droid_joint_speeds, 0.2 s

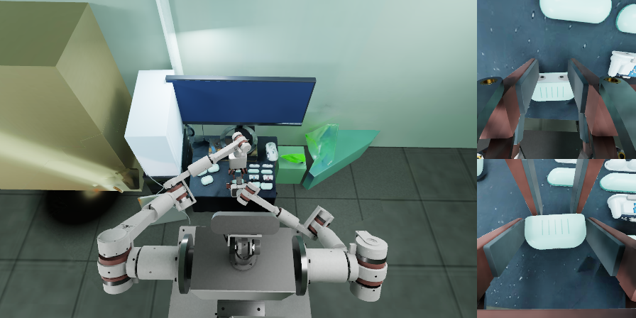R joints 134 -95 -146 -89 2 93 53, 494 16 15, 64 6 -76, 9 -100 0, 61. L joints -136 -105 148 -61 -39 101 -66, 518 17 21, -13 -2 -99, 11 -99 1, 31. Camera -157 19 1339, 51 0 -86, 1 -100 1

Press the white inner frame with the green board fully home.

[0.00, 0.00, 0.00, 0.00, 0.00, 0.00, 0.00, 0.04, -0.06, -0.05, -0.01, 0.15, -0.01, -0.02, 0.08, 0.59]
